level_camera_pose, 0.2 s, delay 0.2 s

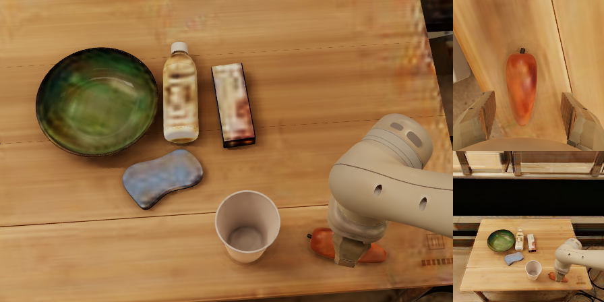R 187 1018 301, 0 100 0, 23 0 97, 103. Camera 1069, 0 92 39, 100 0 0
R547754325500600500523500597103

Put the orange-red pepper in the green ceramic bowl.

R547757323500600500523500597102
